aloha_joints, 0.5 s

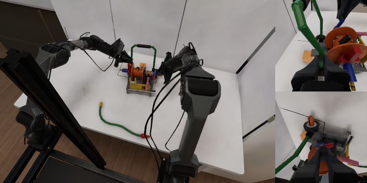R joints 9 113 -84 33 49 67, 435 -142 140, 23 47 -85, -93 -15 -33, 15. L joints -9 137 -104 -71 61 112, 488 38 125, 12 -87 -47, -99 -13 -2, 10. Camera -159 -195 799, 55 16 -82, 29 -96 0
[-0.159, 2.385, -1.815, -1.236, 1.073, 1.958, 0.10, 0.164, 1.979, -1.463, 0.582, 0.851, 1.173, 0.15]

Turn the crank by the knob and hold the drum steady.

[-0.154, 2.390, -1.817, -1.234, 1.068, 1.946, 0.00, 0.166, 2.046, -1.578, 0.565, 0.863, 1.222, 0.00]
